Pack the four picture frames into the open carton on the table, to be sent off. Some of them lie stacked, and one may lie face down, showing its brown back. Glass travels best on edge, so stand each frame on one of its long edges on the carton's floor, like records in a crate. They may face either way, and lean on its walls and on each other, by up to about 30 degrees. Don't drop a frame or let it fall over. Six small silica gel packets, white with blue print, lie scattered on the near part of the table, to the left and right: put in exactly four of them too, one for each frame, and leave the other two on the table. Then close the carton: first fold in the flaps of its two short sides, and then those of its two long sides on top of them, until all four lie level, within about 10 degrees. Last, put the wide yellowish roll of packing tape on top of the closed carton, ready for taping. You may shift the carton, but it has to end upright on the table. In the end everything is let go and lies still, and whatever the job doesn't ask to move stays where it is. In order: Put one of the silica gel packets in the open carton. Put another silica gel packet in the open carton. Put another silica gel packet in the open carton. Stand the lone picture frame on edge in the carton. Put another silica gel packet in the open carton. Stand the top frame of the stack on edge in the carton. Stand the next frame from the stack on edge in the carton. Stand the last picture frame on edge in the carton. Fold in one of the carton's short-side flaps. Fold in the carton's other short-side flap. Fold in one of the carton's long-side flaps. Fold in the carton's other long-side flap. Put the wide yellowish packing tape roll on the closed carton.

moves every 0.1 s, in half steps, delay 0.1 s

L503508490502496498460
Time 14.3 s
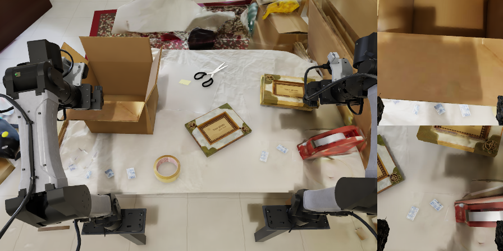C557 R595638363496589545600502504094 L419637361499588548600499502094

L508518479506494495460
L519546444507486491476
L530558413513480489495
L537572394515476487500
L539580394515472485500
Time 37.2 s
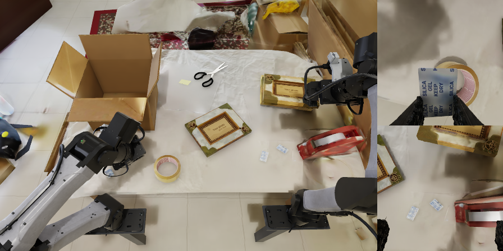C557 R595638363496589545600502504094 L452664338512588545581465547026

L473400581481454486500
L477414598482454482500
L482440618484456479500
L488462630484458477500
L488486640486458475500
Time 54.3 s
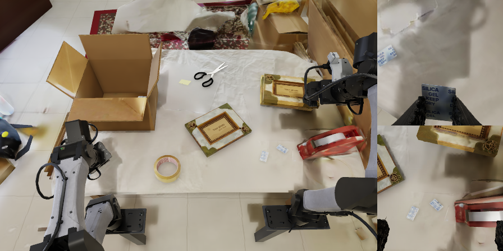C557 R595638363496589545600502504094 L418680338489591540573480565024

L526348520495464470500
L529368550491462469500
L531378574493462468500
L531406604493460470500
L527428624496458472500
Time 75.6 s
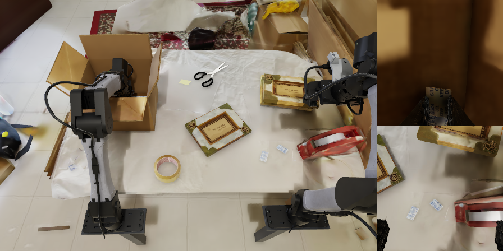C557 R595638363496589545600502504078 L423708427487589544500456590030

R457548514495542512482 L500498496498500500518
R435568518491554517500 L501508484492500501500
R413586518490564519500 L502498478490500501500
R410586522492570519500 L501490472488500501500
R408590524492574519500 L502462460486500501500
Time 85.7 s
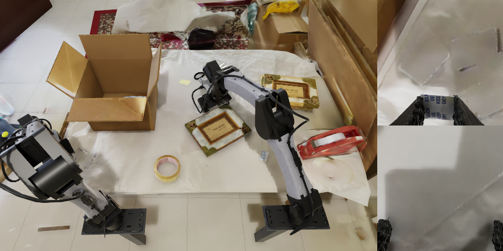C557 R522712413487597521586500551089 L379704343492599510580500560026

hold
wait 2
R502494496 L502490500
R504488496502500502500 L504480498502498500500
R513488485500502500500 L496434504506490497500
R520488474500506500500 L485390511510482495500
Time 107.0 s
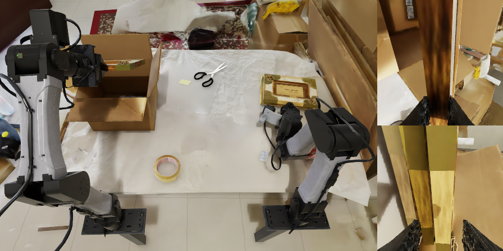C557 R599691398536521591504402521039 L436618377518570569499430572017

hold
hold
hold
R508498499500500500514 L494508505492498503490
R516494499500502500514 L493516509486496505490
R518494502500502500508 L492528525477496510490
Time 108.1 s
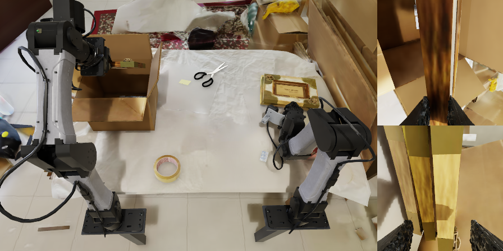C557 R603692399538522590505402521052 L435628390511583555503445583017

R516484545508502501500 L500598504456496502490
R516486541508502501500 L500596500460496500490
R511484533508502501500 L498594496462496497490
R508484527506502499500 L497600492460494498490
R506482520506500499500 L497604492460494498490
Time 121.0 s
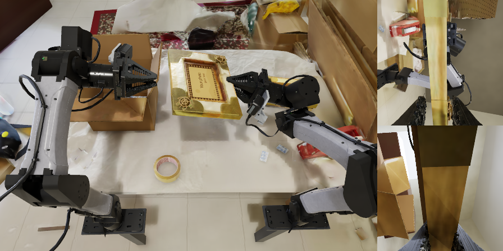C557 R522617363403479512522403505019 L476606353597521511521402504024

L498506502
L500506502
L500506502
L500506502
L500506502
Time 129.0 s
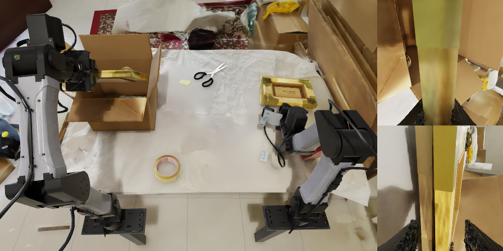C557 R596697401518537591504407536042 L429623375508576565500435576019

R489502517504496502500 L475498532507488511490
R489496517506496501500 L479494532507492509490
R489498517506496501500 L483492530507494509490
R489498517506496501500 L482494528507494509490
R489498517504496502500 L484492528507494509490
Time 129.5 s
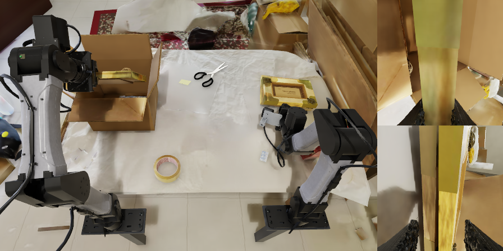C557 R596698401518536591504407536042 L427624376504576564498436576019

R489498513 L488490523507496507490
R493498507 L491490517507498505490
R494502503 L497490508506498503490
R496504500 L498488504
R498504500 L500490500
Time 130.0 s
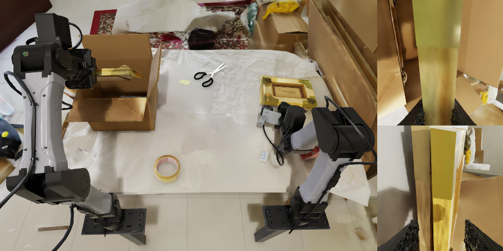C557 R596698403518535592504406535042 L426624380500575566499434575019

L502494496
L502494496
L502494496
L502494496
L502494496
L502496496
L502496496
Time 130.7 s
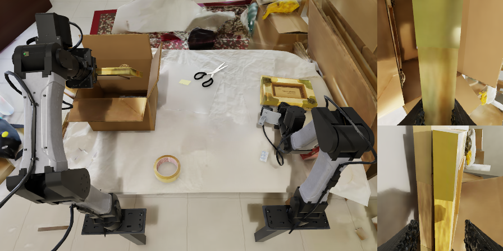C557 R595698403517535592504406535042 L426624380500575567499433575019

L502496496
L500496496
L500496496
L500496496
L500496498
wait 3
R500500502500500500514 L498504504492500501490
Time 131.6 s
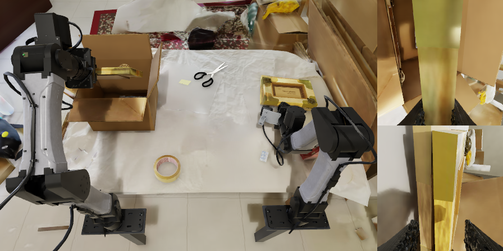C557 R595698403517535592504406535042 L426623379500574567499433574019

R501500506502500500514 L499506510486500503490
R501500508502500500508 L501516538475500508490
R503500510 L504542564461500512490
R504496518 L505582576455500508490
R506494524 L504612566454500506490
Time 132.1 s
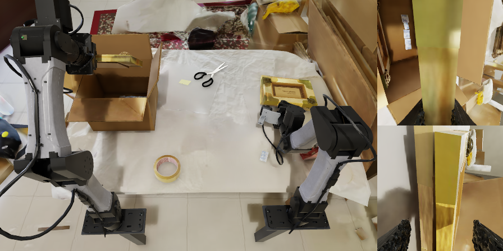C557 R595698404517535592504406535056 L427618391498575567503433575019

R509496529504502500500 L499632534456498502490
R509500529 L498626522464498501490
R508504525502502500500 L495628516470498499490
R510502523 L494626521476496496490
R509502515 L494616519480496496490
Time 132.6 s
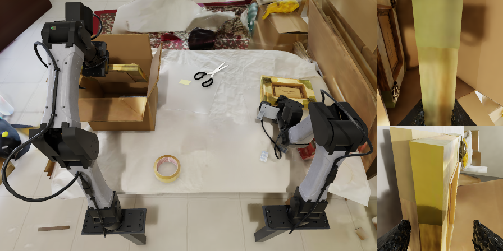C557 R595698411516533593504405532056 L428640397498587549503451587019

R509500511 L493606515484496495490
R510502503 L495600510482498496490
R510504501 L494602505477498494490
R510508497 L494600503473498494490
R510506497 L494610503469498495490
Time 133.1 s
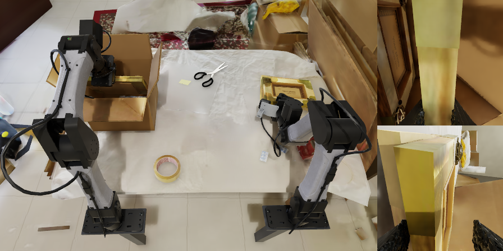C557 R595697412516532594504405531056 L427653399499590544502456590019

R510506497 L498616500465498495490
R510506497 L499614494465498495490
R510506497 L499594488469498495490
R506506497 L499578484471498495490
R502506498 L498566482475498494490
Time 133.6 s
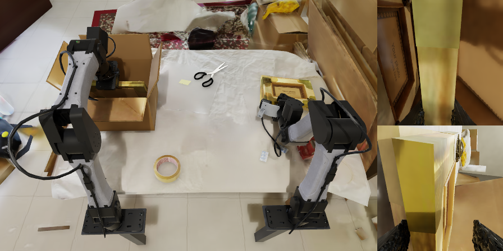C557 R596697412517532593505405531056 L427663402499593537501463593019

R500504498 L498560480478498496490
L498556480478498496490
L498554478478498496490
L500554478478498496490
L500554478478498496490
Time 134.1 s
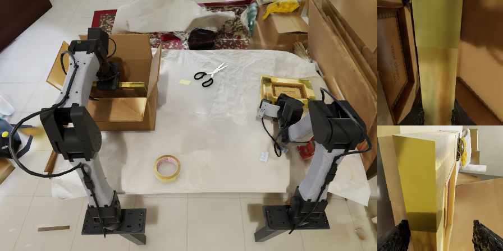C557 R596697412517532593505405531056 L427664403499593536501464593019

L500550478480500496490
L500538476482500496490
L500520480488500497490
L503506484492500499490
L503502488
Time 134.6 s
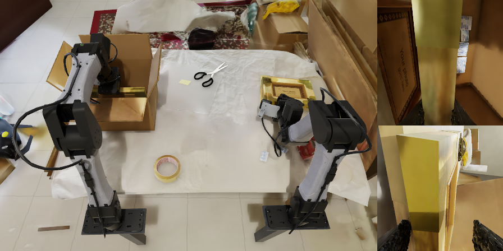C557 R596698412517532593505405532056 L426671401500596529500471596019

L503502492
L502500496
hold
hold
hold
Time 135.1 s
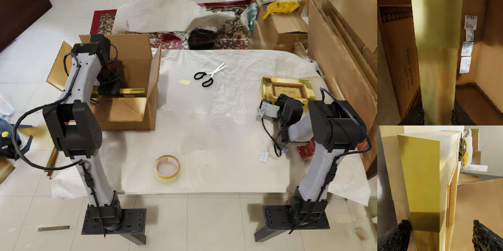C557 R596698412517533593505405532056 L427671400500596527500473596019

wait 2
R500498500502502500460 L500506502
R500498500502502500460 L500514502498500500490
R500496500502502500463 L500520500
R500494500502500500481 L500522502496500498490
R500490500504500500481 L500522502
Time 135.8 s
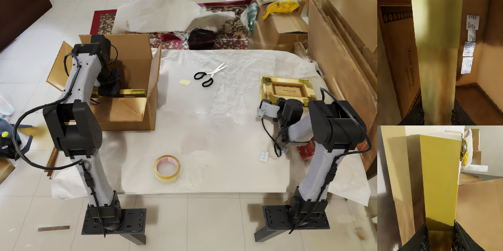C557 R596698412517533593505406532020 L427672399500597526500474597019

R500486500504500500481 L501518506
R500474500508500499490 L500512504
R500462500510502499490 L500512504
R500448500514502499490 L500510504
R500436502518500498490 L500510504
R500432500518500500490 L500510504
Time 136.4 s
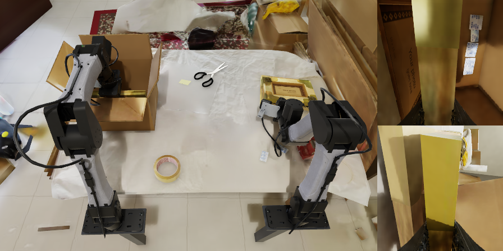C557 R596696412517531593504405531018 L427673400501597525499475597019

R500438500516500501490 L500510504
R500450498514500501490 L498508502
R500456498512502501490 L498506502
R500458498512502499490 L500506502
R500458498512500501490 L498506502
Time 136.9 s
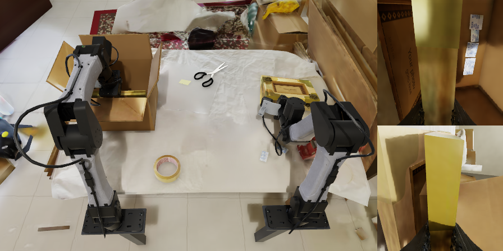C557 R596694413517529594504404529017 L427674400501597525499475597019

R502458498512500501490 L498506502
R500458498512500501490 L498506502
R500462500512500499490 L498506502
R500466504512500499490 L498506502
R499472506510500499490 L498506502
R499478506508500499490 L498506502
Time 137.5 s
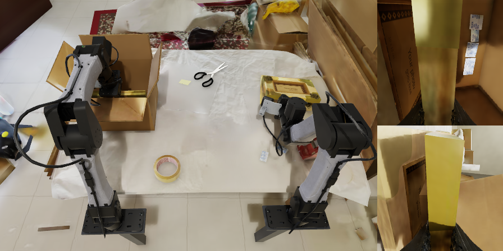C557 R596691412517528595505404528017 L427674400501597525499475597019

R499480506508500499490 L498506502
R500484504506500499490 L498506502
R500486504506500499490 L498506502
R500486504 L498506502
R500490504 L498506502
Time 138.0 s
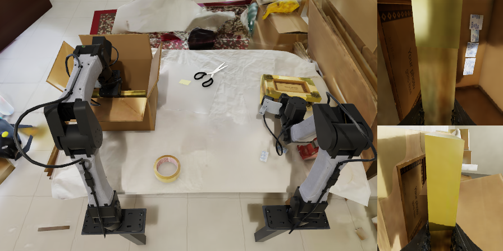C557 R596689412517526595504403526017 L427674400501597525499475597019

R500494502 L498506502
R500496502 L498506502
L498506502
L498506502
L498506502
R498496500498500500490 L498502500498500500514
R498492498494498501490 L500498500498500500508
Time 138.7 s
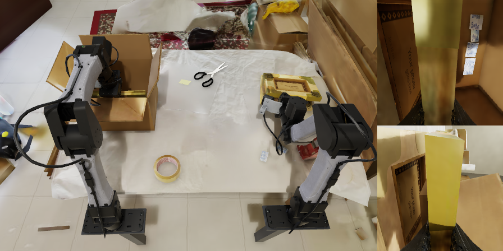C557 R596689412517525595504403524017 L427674400501597525499475597019

R485460491494490503490 L500496500498500500506
R474436484494482505490 L498494500
R446418463497462508490 L498488498502500502500
R425418444499446510490 L500482496
R411440426495436510490 L499466490506500501500
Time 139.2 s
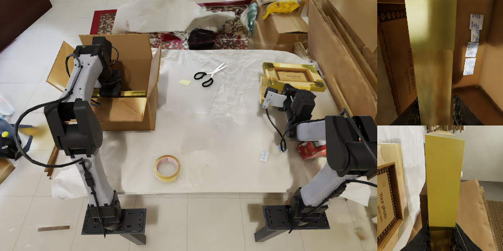C557 R591666408504514599505401514017 L427674400501597525499475597026

R402470416491430511490 L499450486510500501500
R398492413487428511490 L502432478514502501500
R398496411487426511490 L503416472518504500500
R397492409487426511490 L515382463526512496500
R397484407489428513490 L526362455529520491500
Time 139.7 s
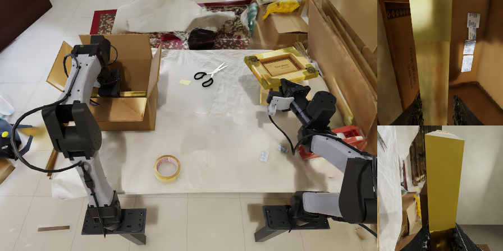C557 R575649393464504593505400506017 L428668398502595530500470595026

R397482407489428513490 L547354444532536481500
R399484407489428513490 L563352436536550475500
R399486407487428513490 L572360427538558471500
R399484407487428513490 L575370421540562470500
R397476407489428511490 L581386416540562470500
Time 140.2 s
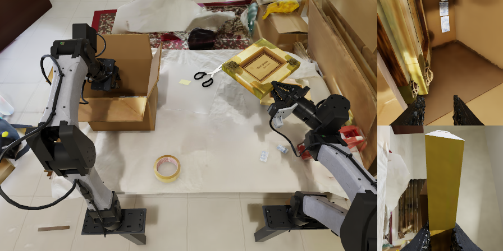C557 R558635375430493571509400499017 L437645391525585547516449584026

R397466405493428511490 L584402410537564469500
R401454406497430510490 L584410410537564469500
R405442408501432512490 L584408412539562468500
R410434412503434510490 L584408410541562468500
R412432416503436510490 L586406408541562466500
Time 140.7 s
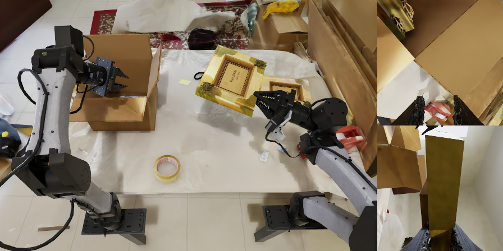C557 R539625355407485532515401499017 L450632377556567548530430564026

R422446433499444508490 L584406406543562466500
R432464454492452505490 L582408404543562466500
R450486482484468503490 L581410400541562466500
R462496501482480500490 L583410398543562466500
R476504518478492500490 L583412396541562466500
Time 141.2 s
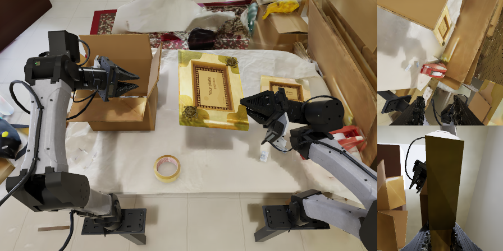C557 R527614340402480499520402494017 L462620366581545537531412537026

R483510530478498498490 L583414394541562466500
R485514535476502498490 L573420401537556469500
R485518539474504496490 L564428408534550471500
R486518541474504496490 L545442424526538478500
R486518541472504497490 L533452439522528482500
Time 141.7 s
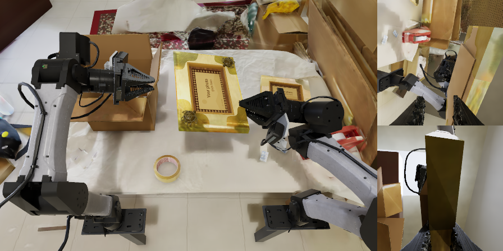C557 R526613339402479496521403493017 L476611354595526516524404514026

R487518539474504496490 L518460452517516488500
R491518531476506498490 L512466459515512491500
R494512525480506498490 L507466465515508493500
R497508516486504499490 L507468467515508493500
R499506512490502499490 L505470467513508493500
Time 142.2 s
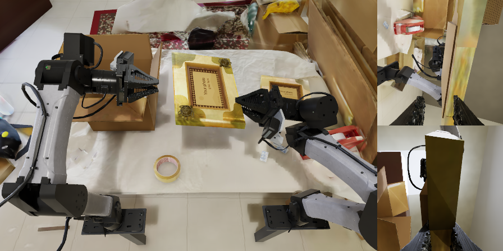C557 R525615343402480499520402502017 L477610352596524512522403511026

R500504504 L505470467513508493500
L505474471512506495500
L504482480508504497500
L501490492
hold
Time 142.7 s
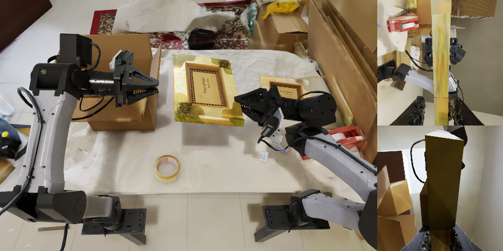C557 R525616344402480500520402505017 L478606347597520510520402505026

L500500504
L498500504
L498500504
L498500504
L500500504
L500500504
L498502504
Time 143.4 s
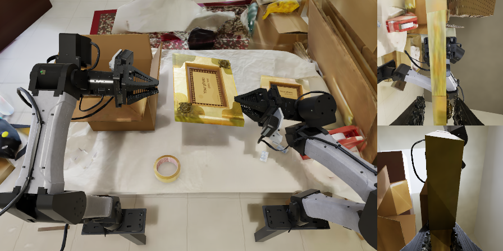C557 R525616344402480500520402505017 L478606347597520510520402503026

L498502504
L500504504
L500504502
hold
hold
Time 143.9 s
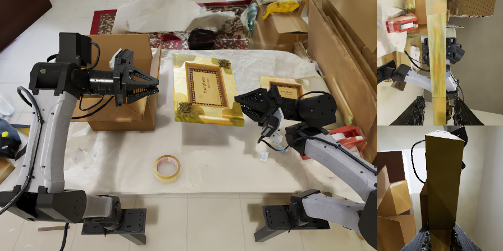C557 R525616344402480500520402504017 L478606348597520510520402503026

hold
hold
hold
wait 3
L504504504498502500520
L509504507498502500520
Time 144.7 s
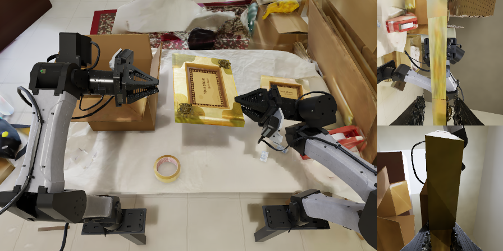C557 R525616344402480500520402504017 L478606348597520510520402504035

L522506516496504500511
L532506523496506502500
L545510526
L551512528
L550508522
